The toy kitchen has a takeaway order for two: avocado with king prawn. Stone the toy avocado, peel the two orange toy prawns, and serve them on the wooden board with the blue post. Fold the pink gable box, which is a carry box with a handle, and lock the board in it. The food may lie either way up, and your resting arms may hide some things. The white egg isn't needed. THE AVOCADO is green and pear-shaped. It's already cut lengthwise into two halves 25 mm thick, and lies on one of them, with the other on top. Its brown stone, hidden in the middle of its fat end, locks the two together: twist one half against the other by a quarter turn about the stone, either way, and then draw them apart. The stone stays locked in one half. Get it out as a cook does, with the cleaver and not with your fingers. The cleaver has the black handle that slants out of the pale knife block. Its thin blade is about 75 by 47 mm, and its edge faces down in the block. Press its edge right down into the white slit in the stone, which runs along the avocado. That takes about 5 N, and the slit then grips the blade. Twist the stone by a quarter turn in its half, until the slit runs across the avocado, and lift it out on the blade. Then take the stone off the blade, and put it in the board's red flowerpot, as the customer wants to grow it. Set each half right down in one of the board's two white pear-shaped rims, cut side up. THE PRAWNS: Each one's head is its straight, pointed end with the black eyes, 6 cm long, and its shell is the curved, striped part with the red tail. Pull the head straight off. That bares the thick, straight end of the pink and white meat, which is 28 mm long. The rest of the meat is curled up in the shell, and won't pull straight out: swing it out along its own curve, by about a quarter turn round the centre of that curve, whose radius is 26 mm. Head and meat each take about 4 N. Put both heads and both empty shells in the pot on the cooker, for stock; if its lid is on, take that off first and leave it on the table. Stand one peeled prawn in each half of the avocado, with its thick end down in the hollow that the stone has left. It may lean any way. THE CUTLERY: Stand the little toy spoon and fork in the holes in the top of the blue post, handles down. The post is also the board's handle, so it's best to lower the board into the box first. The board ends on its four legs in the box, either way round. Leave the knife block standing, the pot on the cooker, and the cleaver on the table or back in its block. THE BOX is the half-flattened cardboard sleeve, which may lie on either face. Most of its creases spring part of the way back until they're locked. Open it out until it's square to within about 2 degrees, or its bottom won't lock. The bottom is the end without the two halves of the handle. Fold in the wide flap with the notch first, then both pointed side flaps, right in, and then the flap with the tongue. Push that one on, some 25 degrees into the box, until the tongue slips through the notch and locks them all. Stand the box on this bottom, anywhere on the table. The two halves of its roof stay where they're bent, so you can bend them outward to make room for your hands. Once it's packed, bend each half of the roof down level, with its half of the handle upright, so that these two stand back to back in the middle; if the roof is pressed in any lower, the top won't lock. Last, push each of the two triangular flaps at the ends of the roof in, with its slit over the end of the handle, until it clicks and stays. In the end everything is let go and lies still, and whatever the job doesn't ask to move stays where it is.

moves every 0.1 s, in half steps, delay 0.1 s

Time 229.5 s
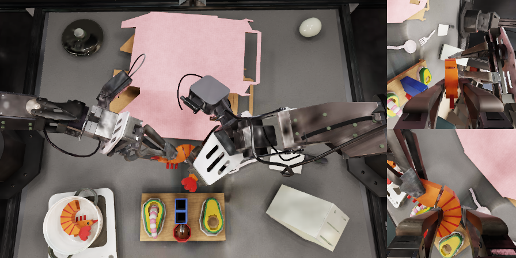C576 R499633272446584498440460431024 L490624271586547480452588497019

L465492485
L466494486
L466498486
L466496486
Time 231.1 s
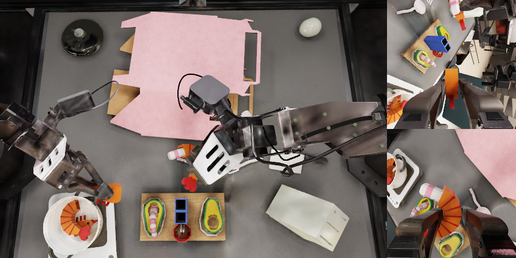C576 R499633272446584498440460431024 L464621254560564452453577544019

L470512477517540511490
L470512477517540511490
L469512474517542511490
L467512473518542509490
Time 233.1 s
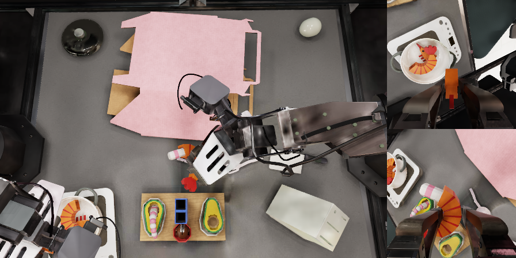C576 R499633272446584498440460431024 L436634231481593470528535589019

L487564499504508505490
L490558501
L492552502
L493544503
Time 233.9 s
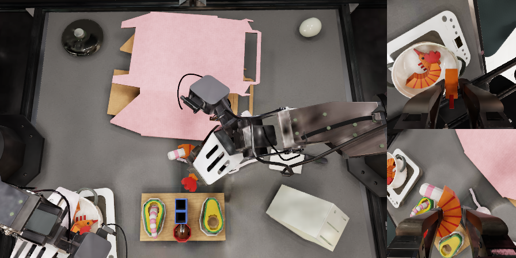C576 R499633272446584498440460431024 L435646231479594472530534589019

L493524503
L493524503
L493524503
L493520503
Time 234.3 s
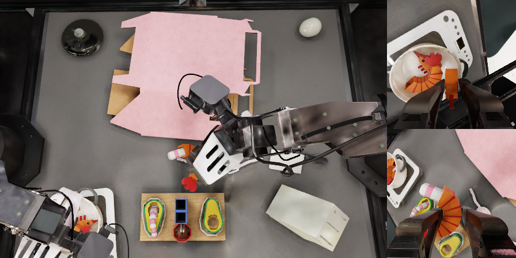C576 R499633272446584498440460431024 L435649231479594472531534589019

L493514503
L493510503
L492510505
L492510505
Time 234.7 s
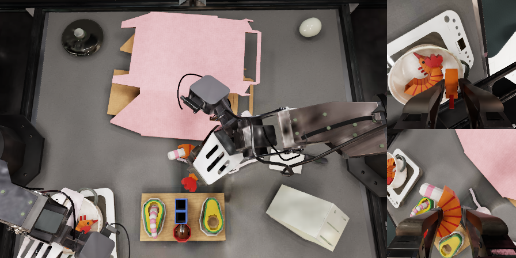C576 R499633272446584498440460431024 L435650231479594472531534589019

L492508502
L493506503
L493506503
L493508503
L492508505
L493508503
L495506504
L493506503
L493508503
L493508503
L493506503
L493506503499500502514
L493506503499500502512
L492508505501500503510
L495506504
L493508503
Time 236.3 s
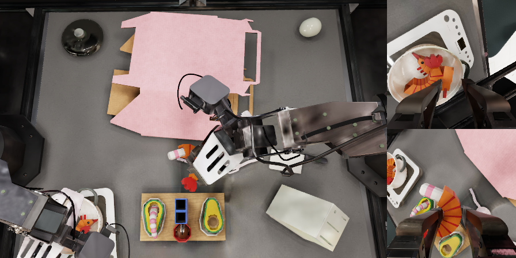C576 R499633272446584498440460431024 L435650231479594472531534589030

L493508503
L493506503
L495506504
L498466503500498500500
L504424500499496497500
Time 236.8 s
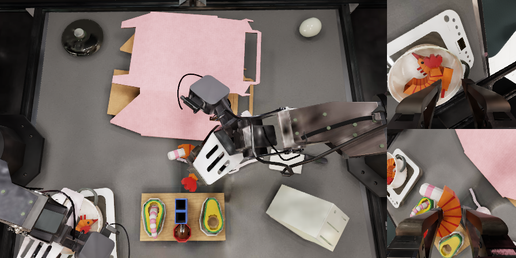C576 R499633272446584498440460431024 L435647231479594472530534589030

L515402507496488495500
L519404514492482495500
L527438529486472496500
L533468537482462496500
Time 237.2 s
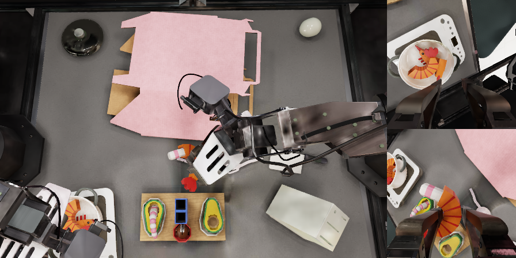C576 R499633272446584498440460431024 L437634233483593467524537590030

L539486540480458495500
L537492542480456495500
L535492538478458494500
L535492538477458495500
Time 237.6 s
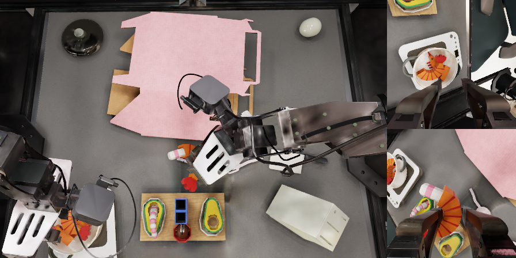C576 R499633272446584498440460431024 L444630240497588453503547588030

L537492539478458494500
L539494540478458494500
L539494540478458494500
L539494540477458495500
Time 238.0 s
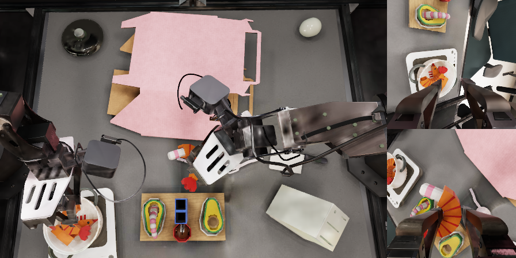C576 R499633272446584498440460431024 L452628248516580443481559578030

L537492539477458495500
L539492540478458494500
L539492540478456494500
L540492541478456494500
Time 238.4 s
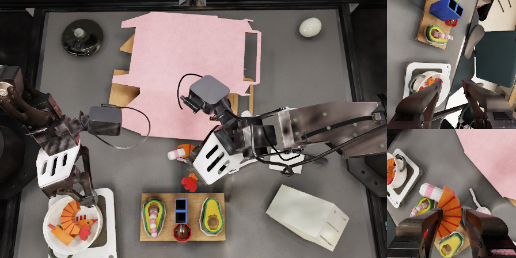C576 R499633272446584498440460431024 L459626256534572439466570563030

L537492542478456494500
L537492542477456495500
L539492543477454495500
L541492544477456495500
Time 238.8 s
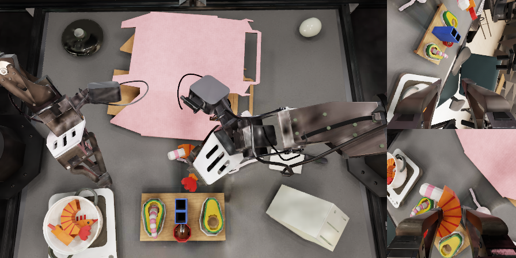C576 R499633272446584498440460431024 L465624262549564441456577546030

L539492543475456494500
L538494545475456494500
L538498545476454497500
L537500547476456497500
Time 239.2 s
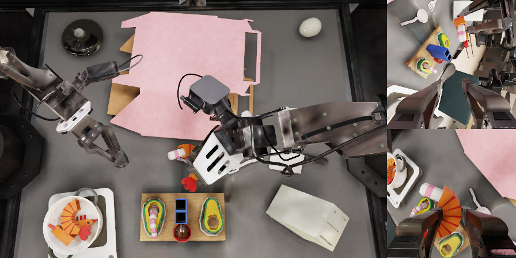C576 R499633272446584498440460431024 L472621270566554448451584524030

L542504542478456498500
L547506541478456498500
L556516520483468497500
L556524497489482498500
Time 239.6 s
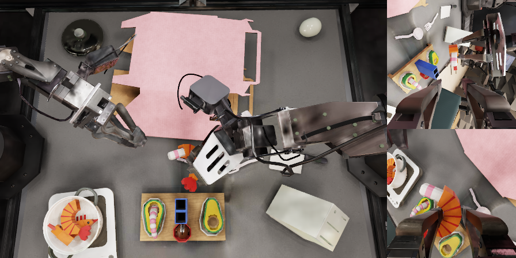C576 R499633272446584498440460431024 L481620277580545460451587501030

L552526485496492500500
L539518486
L531514491
L526512492
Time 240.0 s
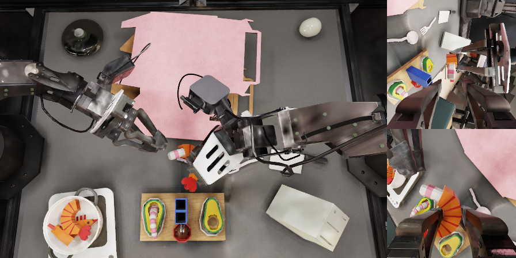C576 R499633272446584498440460431024 L488624275581545462451587497030

L524512491
L519506493
L514508492
L515508495
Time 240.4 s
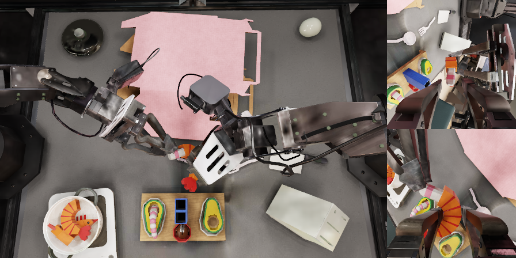C576 R499633272446584498440460431024 L491626274581545462451587497030

L516506493
L514508492
L513508494
L508504495
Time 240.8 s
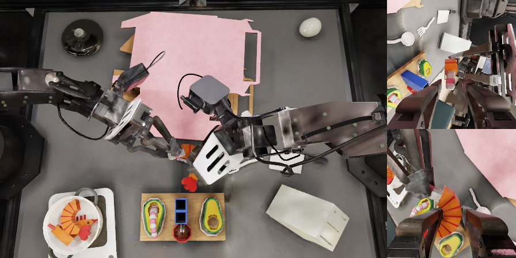C576 R499633272446584498440460431024 L493627272581545462450587497030

L506502499
L504500498
hold
hold
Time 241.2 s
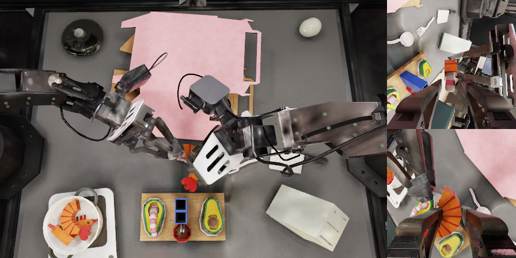C576 R499633272446584498440460431024 L494627272581545462451587497030

hold
hold
hold
hold
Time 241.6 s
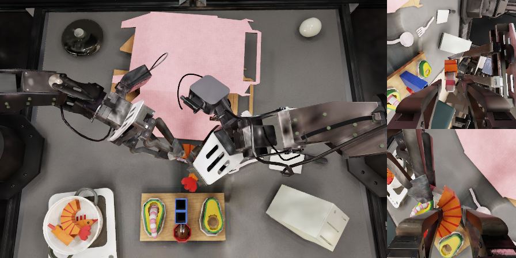C576 R499633272446584498440460431024 L494627272581545462451587497030

hold
hold
L500500500498500499470
L500500500498500499470
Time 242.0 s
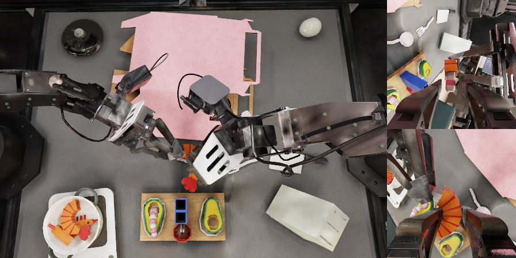C576 R499633272446584498440460431024 L494627272581544462451587497017

L500500500500500500483
L500500500500500500486
L497500501500500500486
L499500502499498502486
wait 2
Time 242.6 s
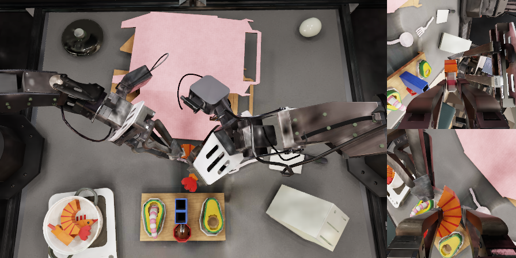C576 R499633272446584498440460431024 L494627272581545462451587497014

hold
hold
hold
hold
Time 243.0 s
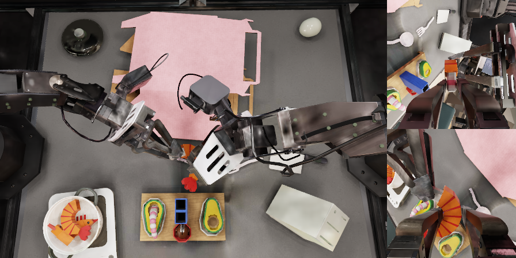C576 R499633272446584498440460431024 L494627272581545462451587497014

R506500501491514499490
R512496503486528500490
R513498498479536499490
R513498498480538497490
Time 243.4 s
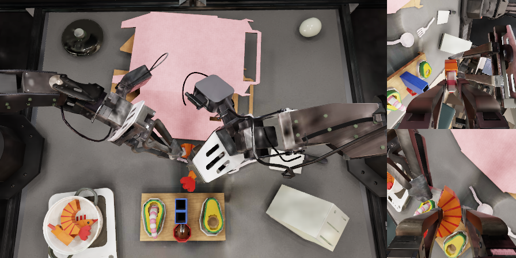C576 R500633272446584499431455443024 L494627272581545463451587497014

R512498496479538496490
R513500494480538497490
R510500492479538496490
R510500492480538497490 L498502496
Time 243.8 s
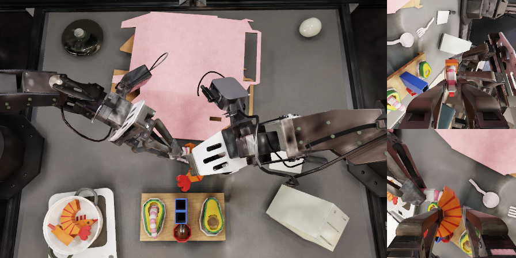C576 R501634270447585501420450469024 L494627272581545462451587497014

R508500491479538496490
R505500492479538496490
R505500489479536496490
R503500488480536497490
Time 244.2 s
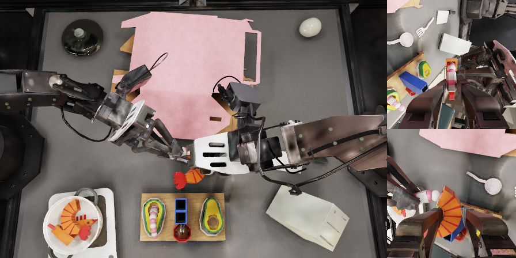C576 R501633269448585501415448501024 L494627272581544462451587496014

R505502489480538497490
R505504489480536495490
R503504488480536495490
R501504487480536495490
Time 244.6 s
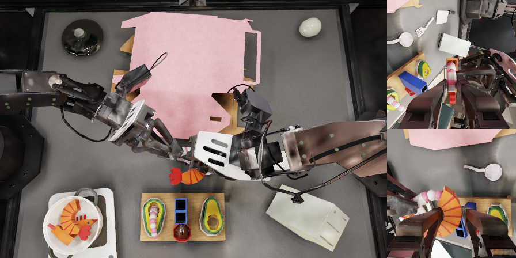C576 R502633268449586502418450528024 L494627272581544462451587496014

R502502485480538495490
R501502484479536496490
R500500477479536496490
R499500471479536496490
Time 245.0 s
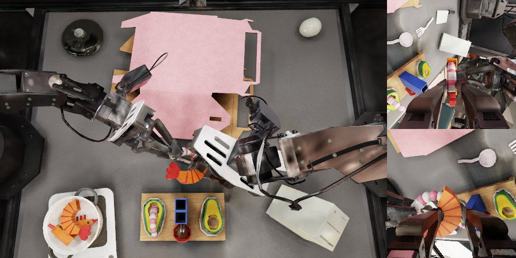C576 R501633266450586503427456551024 L494627272581544462451587497014

R504502460480532495490
R506504449483528494490
R515510446490518494490
R522516441499506494490
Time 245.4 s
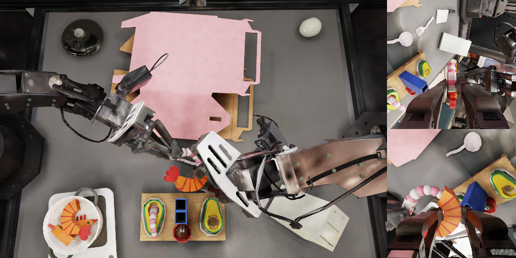C576 R502633260452588502438464570024 L494627272581544462451587497014

R514510447504494498490 L477490519507500497490
R503506457508488498490 L453478534512502496490
R500504474508490498490 L457478535510500495490
R481500481516482501490 L478482536520500491490
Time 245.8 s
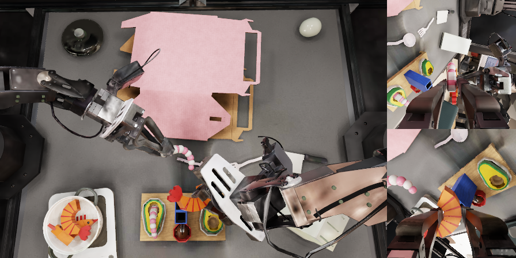C576 R503634253452588502435463567024 L489624275582544463453588503014

R466498491524472503490 L489492529528504489490
R456496491528464503490 L499492532537506485490
R452496489529464502490 L501494533537504485490
R451496491529464502490 L501496533537504485490
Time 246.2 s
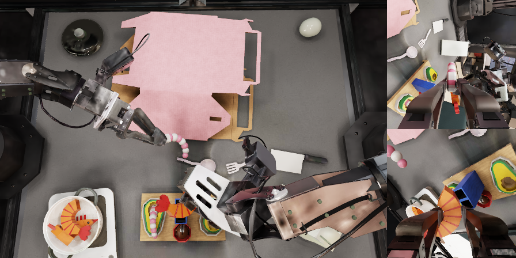C576 R494633251448585506425451545024 L487622279584545469462589526014

R451494491531464503490 L502492534536504484490
R452494489530464505490 L502492534536504484490
R453492492530464505490 L502492534535502486490
R451492491530464505490 L502494534535502486490
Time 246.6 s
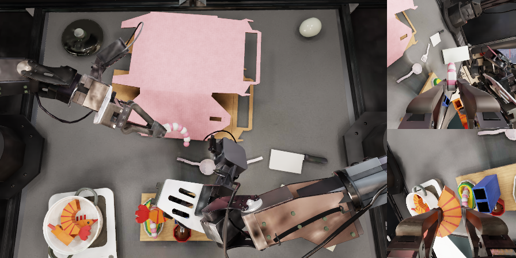C576 R485632251444583510419444518024 L488621283587543476473583548014

R450490493530464505490 L502494534535502486490
R449488494530466505490 L503494533535504486490
R448488496530466505490 L502490534536502484490
R450490497530466505490 L502490534536502484490
